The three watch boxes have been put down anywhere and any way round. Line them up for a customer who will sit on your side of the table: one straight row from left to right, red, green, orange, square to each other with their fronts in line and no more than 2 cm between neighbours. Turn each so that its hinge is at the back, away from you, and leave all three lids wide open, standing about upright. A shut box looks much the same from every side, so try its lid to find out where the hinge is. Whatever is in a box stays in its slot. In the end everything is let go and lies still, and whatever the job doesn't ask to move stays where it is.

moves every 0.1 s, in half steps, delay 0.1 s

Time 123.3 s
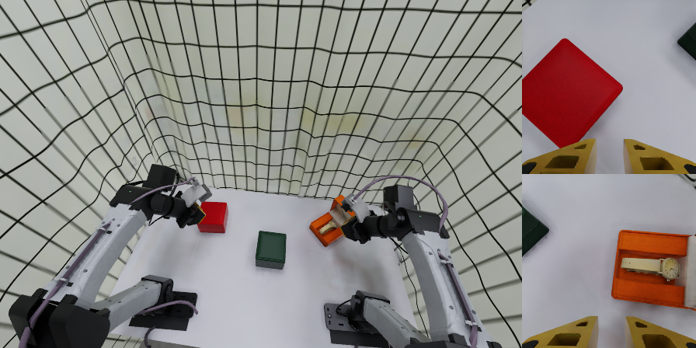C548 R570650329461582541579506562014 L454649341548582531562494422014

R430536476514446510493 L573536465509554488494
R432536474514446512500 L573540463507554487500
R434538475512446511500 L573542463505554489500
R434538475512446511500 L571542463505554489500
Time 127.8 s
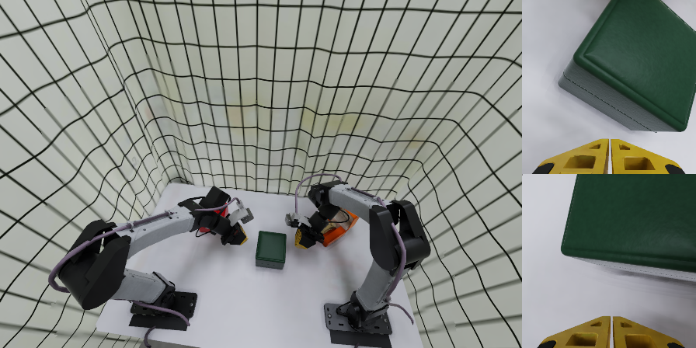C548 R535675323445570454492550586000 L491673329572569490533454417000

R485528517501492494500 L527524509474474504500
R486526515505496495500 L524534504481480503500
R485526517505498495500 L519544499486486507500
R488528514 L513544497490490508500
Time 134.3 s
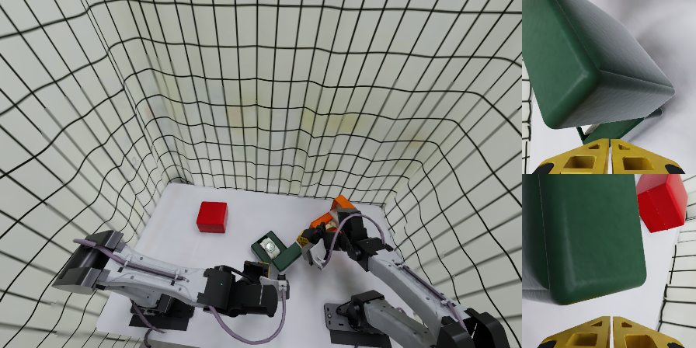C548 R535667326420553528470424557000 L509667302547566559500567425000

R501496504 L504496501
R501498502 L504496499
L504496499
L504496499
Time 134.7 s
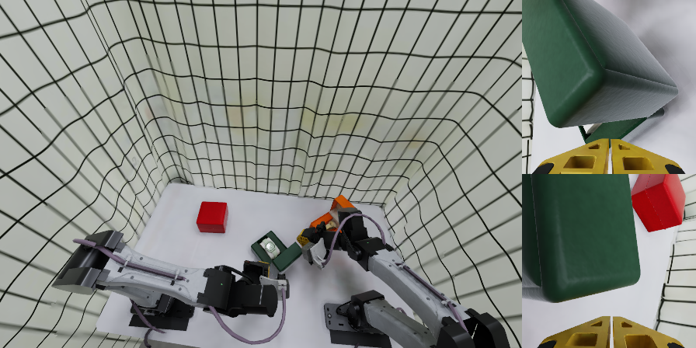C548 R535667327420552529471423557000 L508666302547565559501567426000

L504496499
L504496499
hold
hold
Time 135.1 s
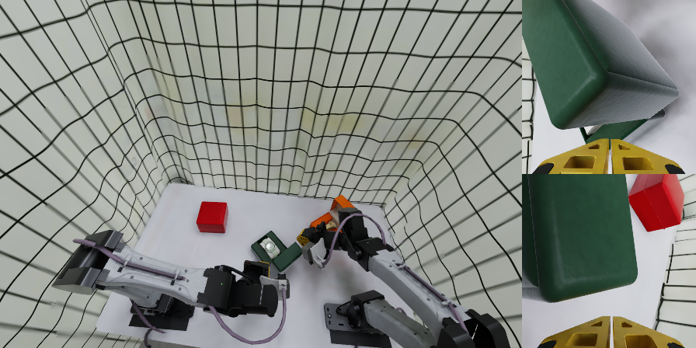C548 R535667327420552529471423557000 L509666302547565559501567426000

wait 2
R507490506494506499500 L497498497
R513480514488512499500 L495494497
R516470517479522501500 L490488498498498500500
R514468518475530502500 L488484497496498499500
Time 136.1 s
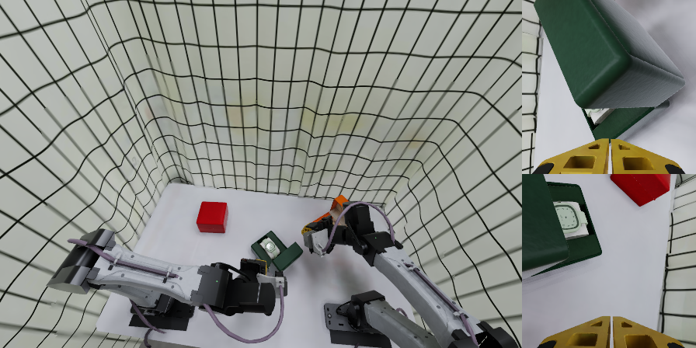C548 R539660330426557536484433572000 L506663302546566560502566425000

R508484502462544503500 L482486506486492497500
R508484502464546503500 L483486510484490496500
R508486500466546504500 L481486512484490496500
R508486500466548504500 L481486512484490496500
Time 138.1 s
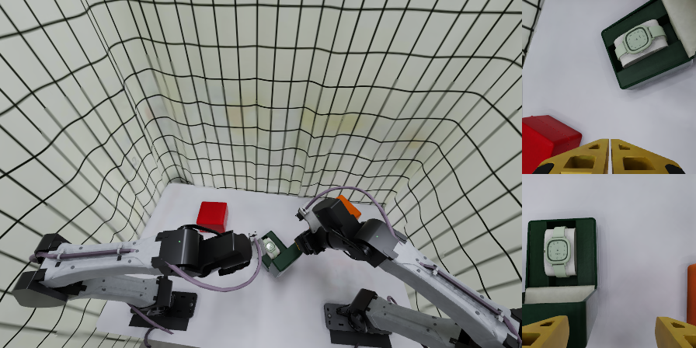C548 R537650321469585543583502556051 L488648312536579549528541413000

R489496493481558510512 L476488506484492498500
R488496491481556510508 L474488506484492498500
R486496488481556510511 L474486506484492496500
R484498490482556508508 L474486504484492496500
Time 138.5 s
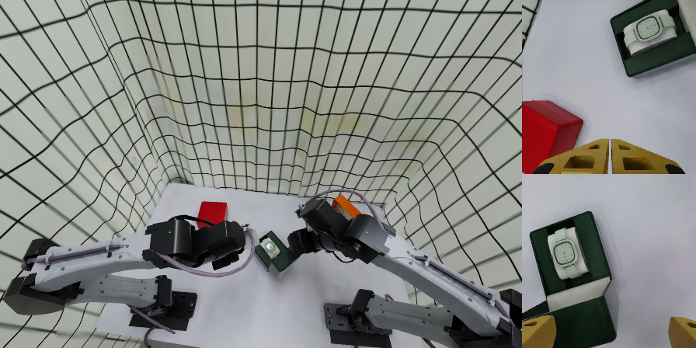C548 R534649318476589540594511531066 L484645314533582547534536413000

R484500490482556508511 L472486503484492498500
R486502490482556508507 L472486503484494498500
R486502488482554508510 L472488505484494496500
R486502488482554508507 L470488503484496496500
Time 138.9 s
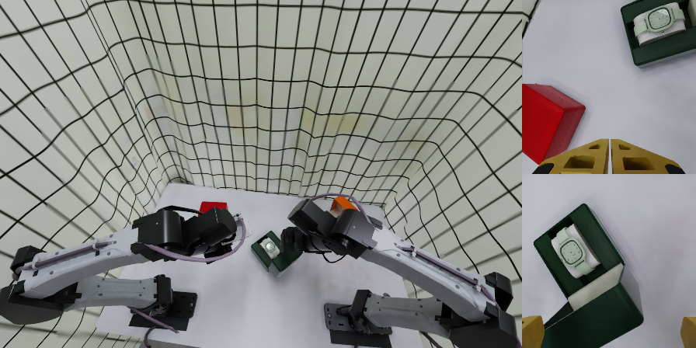C548 R531649316483592534598517504080 L479641317532584544541529414000

R486504488482552508510 L471486501486496497500
R486504488480552507507 L471486501486498497500
R485506486480552505506 L471488501486498497500
R484506483478550507500 L471490501486498497500
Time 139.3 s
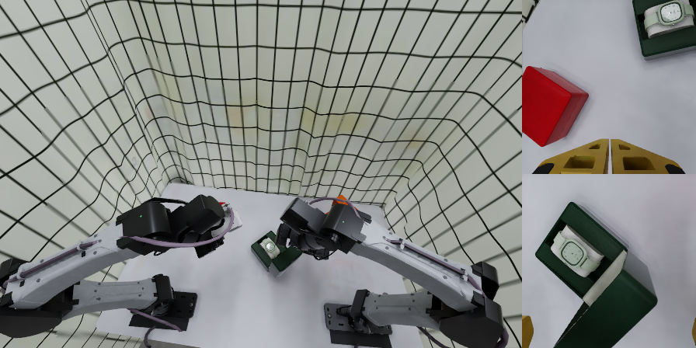C548 R529649314488595529595520476092 L473638318532586541547523415000

R484508481478550507500 L473490499487500495500
R486508482478550507500 L474492497487500495500
R487506484484534504500 L485496494491504496500
R487508484485534502500 L489498493491504496500
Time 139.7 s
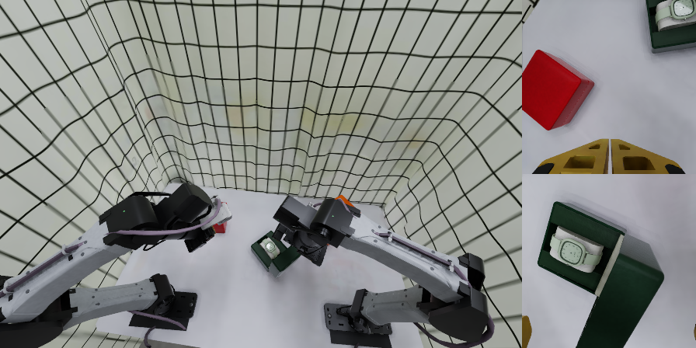C548 R527650313491597521585519451093 L467635320532586539553518417000

R490508483483532502500 L489500493491504496500
R491508485485528500500 L489500495492504498500
R493510486484530500500 L491500494493504496500
R493508488484534500500 L491500494493504496500
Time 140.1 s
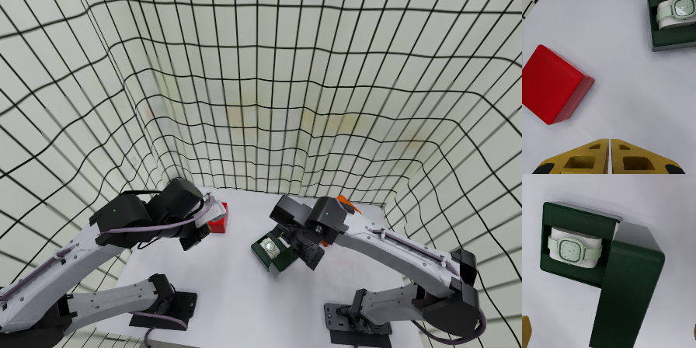C548 R525650312491598516575518436093 L464634321533586538555515418000

R493510488484530500500 L491502494495502497500
R494514490485528500500 L494500492495504497500
R494516490486528498500 L491502494495502497500
R498514493488520497500 L495504495494504499500
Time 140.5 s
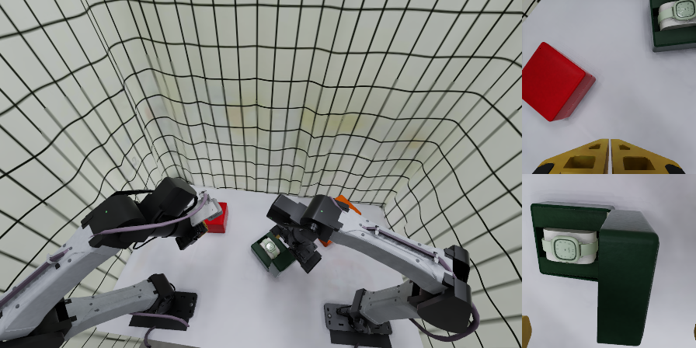C548 R524651311491599511564514424093 L462633321535586538556514419000

R500512494491512496500 L500506494494504500500
R501508496495506497500 L504506493494506500500
R503506497 L503506495494506500500
R503506497 L503508495494506500500
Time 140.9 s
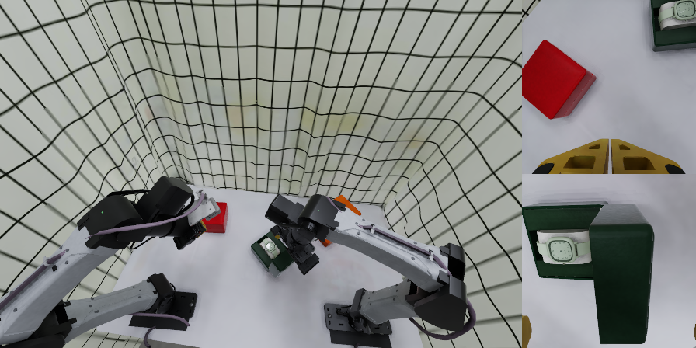C548 R523652310491599509558512419093 L461632320535585538557513419000

R503506497 L503508495496504501500
R502506499 L503508495496504501500
L503508497
L502506499
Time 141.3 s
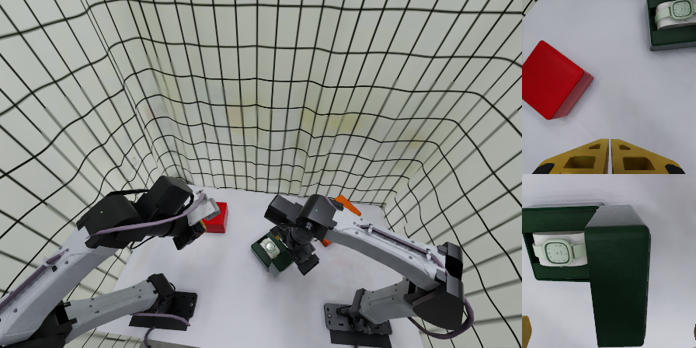C548 R523653310493599508558510419093 L461632320536586537556512418000

L500504498
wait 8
R493514494500496500500
R485528488500492500500
R486546488499492498500
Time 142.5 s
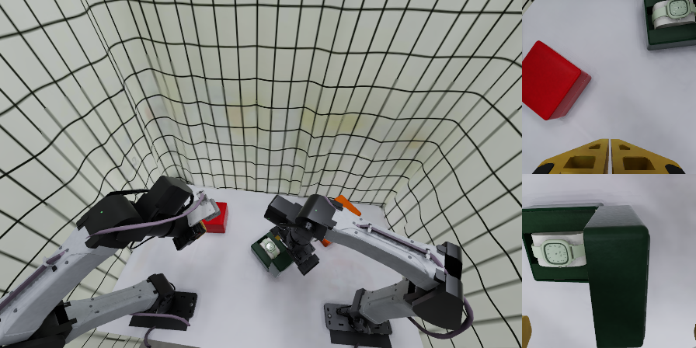C548 R523653310492599508558511419093 L462632320537586536555511417000

R493560488497494495500
R503550488497496495500
R505544489497496495500
R504540491
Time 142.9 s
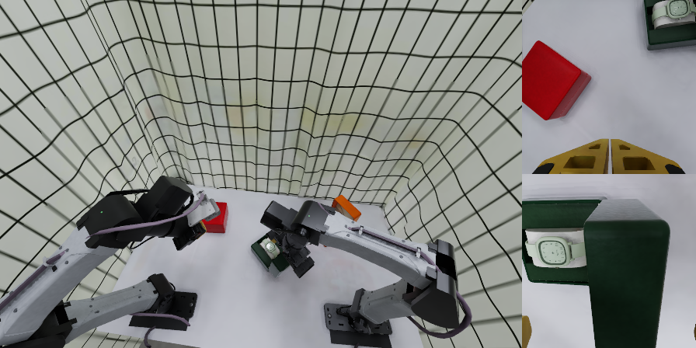C548 R521659310492599508559511420093 L462632320537586536555511417000

R504536491
R506534491
R504534491
R504536491
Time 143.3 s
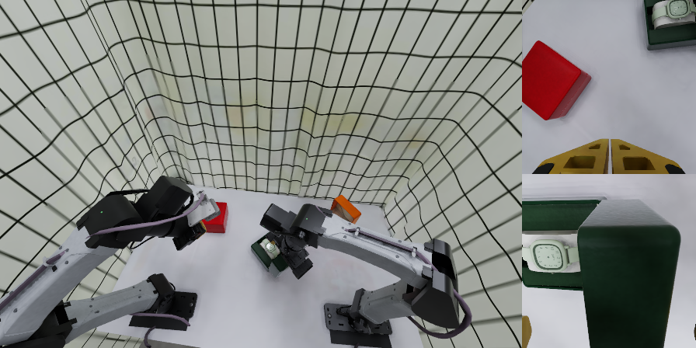C548 R520662310492599508559511420093 L462632320537586536555511417000

R506534491
R506534491497498495500
R506534491
R506530491
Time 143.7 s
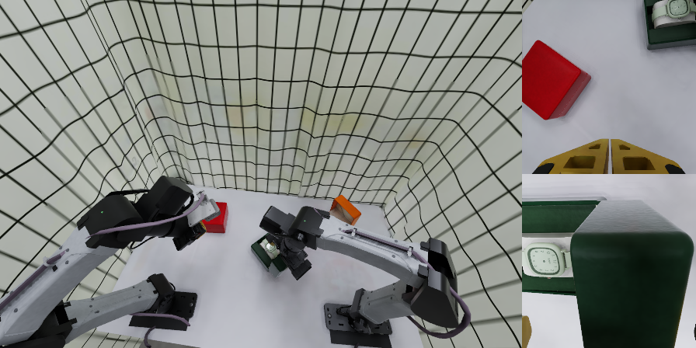C548 R520665310492599508559511420093 L462632320537586536555511417000

R507526489497498495495
R506520491499498496495
R506520491499498498490
R506520491499498498490
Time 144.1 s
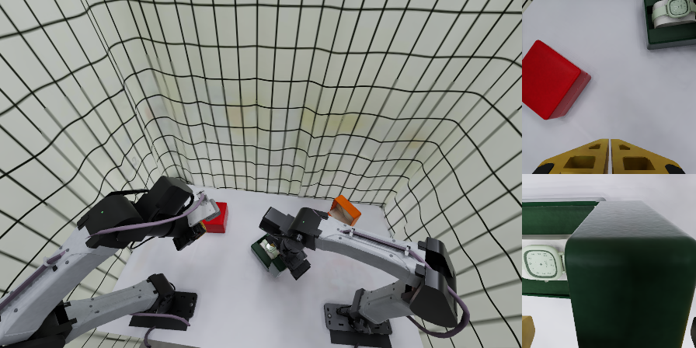C548 R520666310492599508559511420089 L462632320537586536555511417000

R509518490497498495490
R506510491499498498490
R503506497500498498490
R503504497500498500490
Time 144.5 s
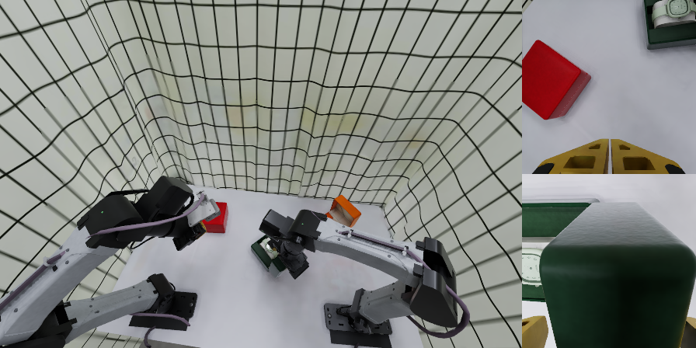C548 R521668309493600507560509421072 L462632320537586536555511417000

R500500500500498500490
R500498500500500500490
R500498502500500500490
R500498502500500500490
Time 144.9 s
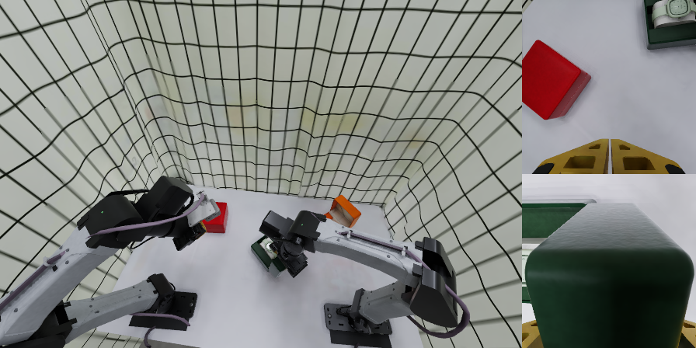C548 R521668309494600507560509421056 L462633320537586536555511417000

R500498502500500500490
R500498500500500500490
R500498502500500500490
R500498502502500500490
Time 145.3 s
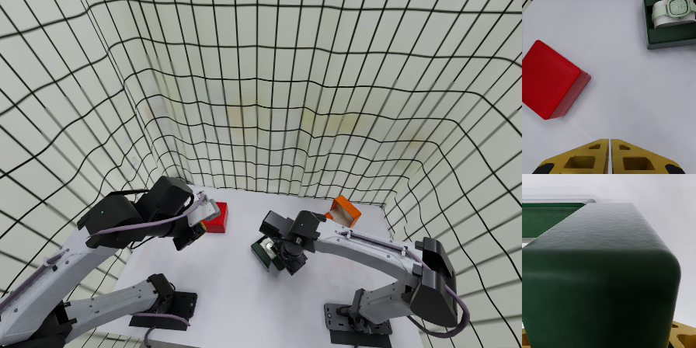C548 R521668309494600506561509421042 L462633319537586536555511417000

R498498501502500500490
R500498502502500500490
R500498502502500500495
R500498502502500500495
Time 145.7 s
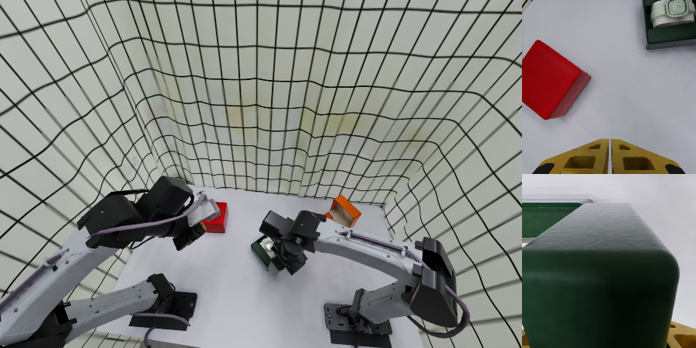C548 R521668309494600506561509421040 L462633319537586536555511417000

R500498502502500500495
R500498502502500500505
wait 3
R500486502
R500474502
R499468504501496502500
R497462505501492502500
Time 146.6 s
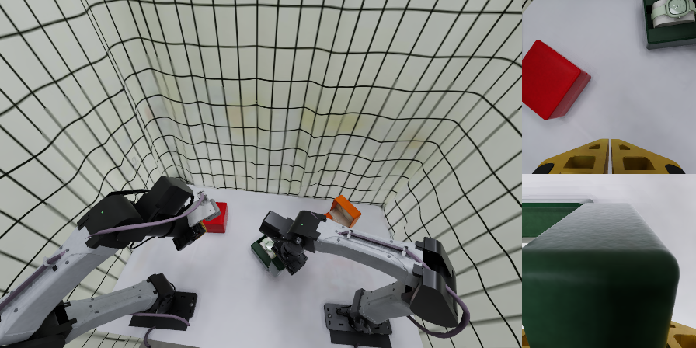C548 R521668309494600506561508421040 L462633319537586536555511417000

R494466509503482505500
R493468511503476505500
R497474512503466505500
R497474512503460505500
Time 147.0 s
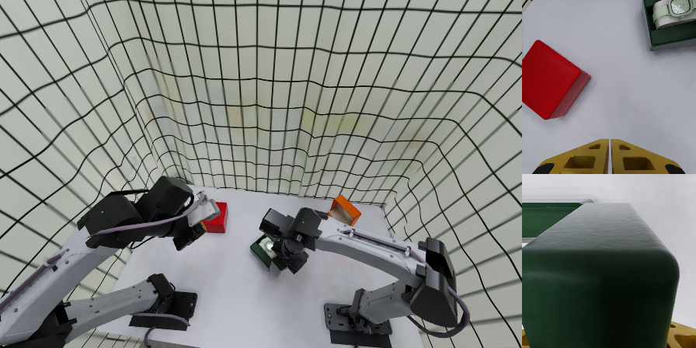C548 R522665308495600506568508427040 L462633319537586536555511417000

R497476514500454506500
R494476515500450506500
R494478515500446508500
R493480513499444506500
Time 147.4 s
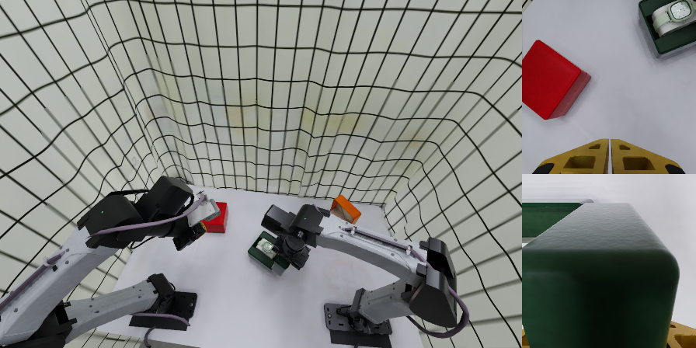C548 R523665310495600505582507443040 L462633319537586536555511417000

R493482511499442506500
R493484513496442507500
R492488515497442505500
R490488516497442505500
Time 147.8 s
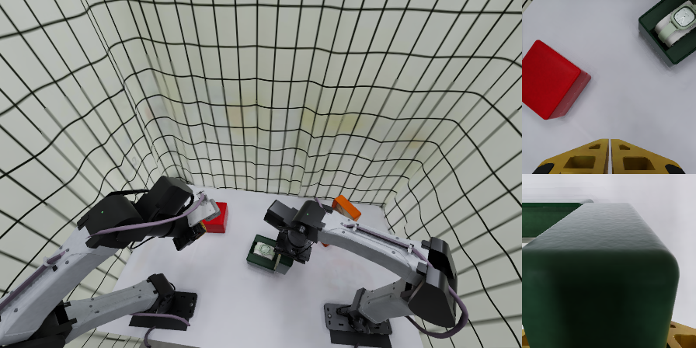C548 R524664311494600504593507465040 L462633319537586536555511417000

R490488514497442505500
R490488514494442507500
R490488514494444507500
R488488515496442507500
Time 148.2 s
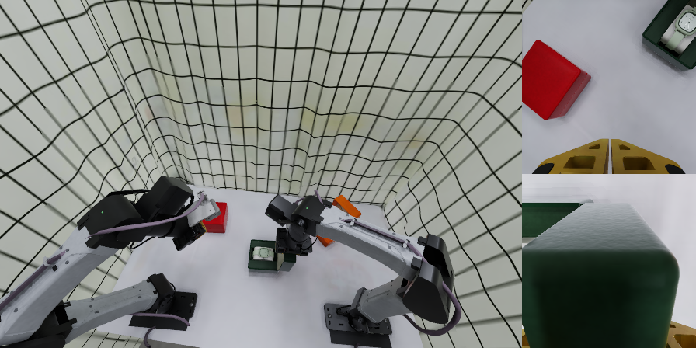C548 R525664314494600501600506495040 L462633319537586536555511417000

R486488515496442507500
R486488515494442507500
R486488515494444507500
R486490513494444507500
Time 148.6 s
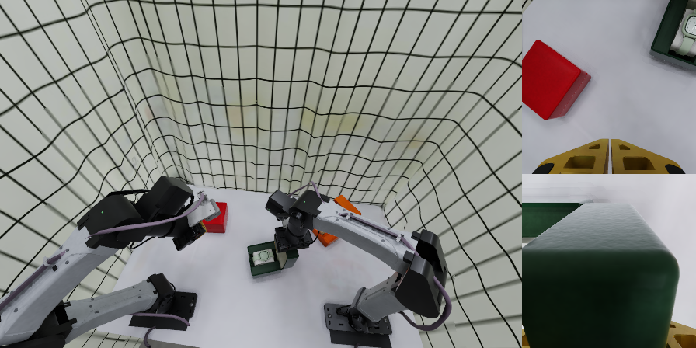C548 R525664317495600499597505522040 L462633319537586536555511417000

R486488513494444509500
R486488513494442509500
R484490513494442509500
R484490513494442509500
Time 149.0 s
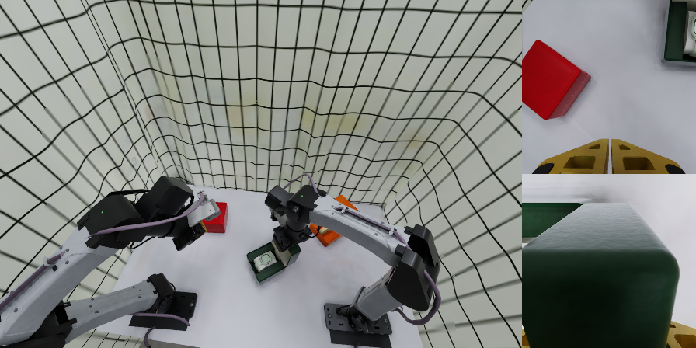C548 R525664319497600497588504548040 L462633319537586536555511417000

R484490513494444509500
R485490511494444509500
R483490510494444509500
R485490509492444508500
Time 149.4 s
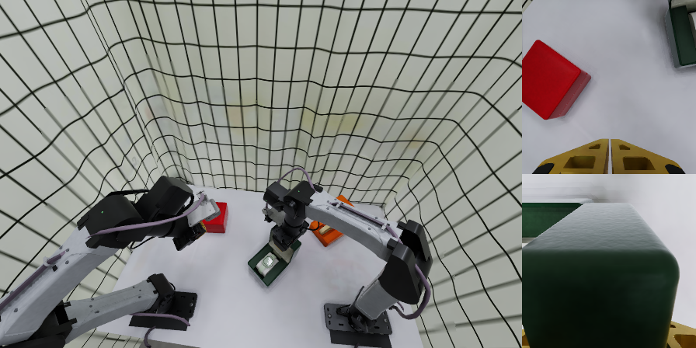C548 R525664322498600496571504570040 L462633319537586536555511417000

R485490509492444508500
R485492509494446509500
R486492507494446509500
R486492505492446508500
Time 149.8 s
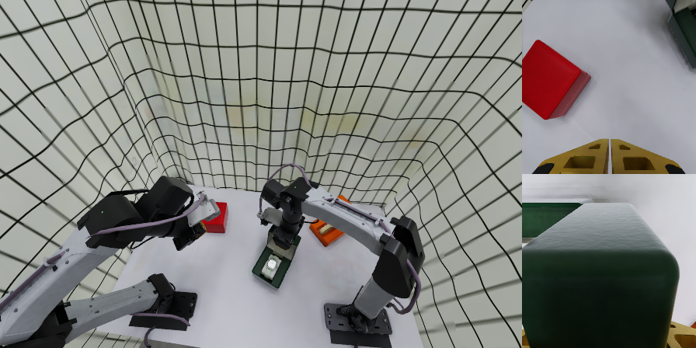C548 R524663324500600494549505587040 L462633319537586536555511417000

R486494505492448506500
R486498505494450507500
R489500503494456507500
R491500502494462507500
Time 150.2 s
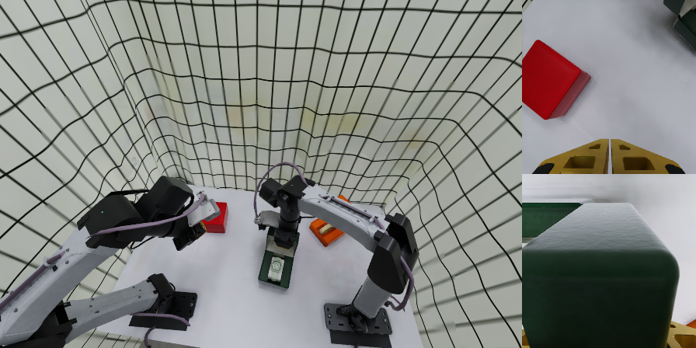C548 R524664325502600493525506597040 L462633319537586536555511417000

R491504502494470507500
R491506502495476505500
R492512500493486504500
R494516500493492504500
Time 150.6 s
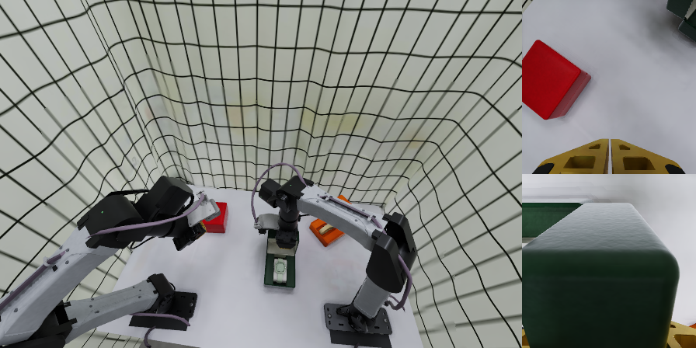C548 R524665325502600493510507599040 L462633319537586536555511417000

R494514499493498504500
R498518493493500502500
R500522492491500502500
R502520492492500500500
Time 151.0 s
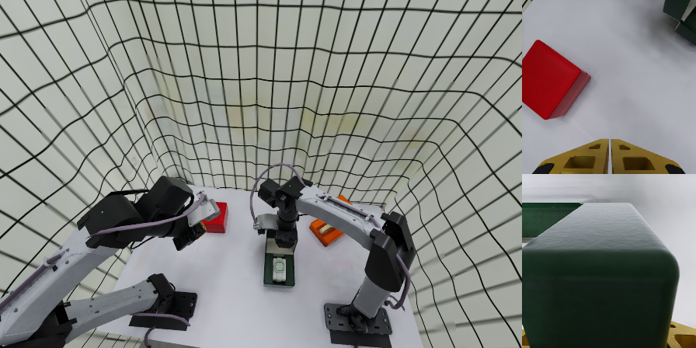C548 R523666326501600494507506600040 L462633319537586536555511417000

R502514490492502500500
R502512492491502502500
R502512492491502502500
R502510492491502502500
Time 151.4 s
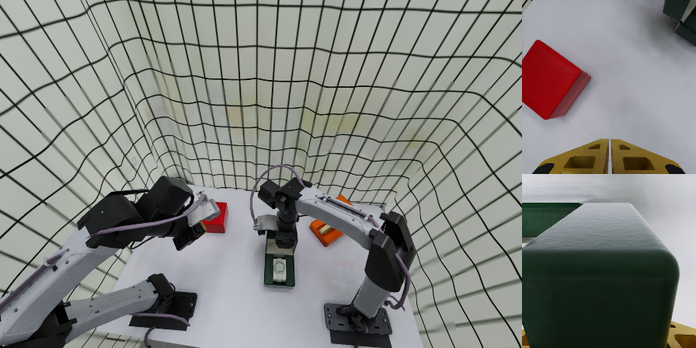C548 R523667326501600494507506600040 L462633319537586536555511417000

R500510492491502502500
R498508491491502502500
R498506491491502502500
R498504493493500502500
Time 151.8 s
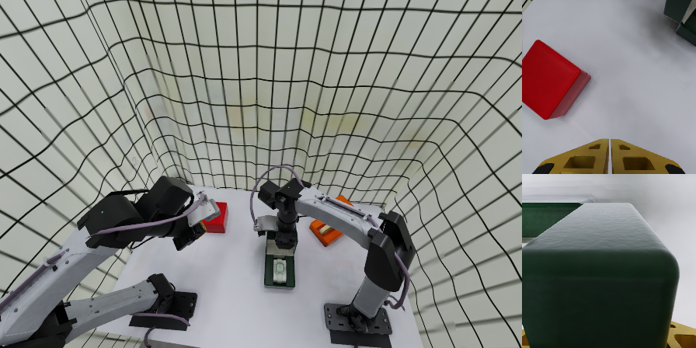C548 R523668325502600493507507599040 L462633319537586536555511417000

R499502496
hold
hold
hold
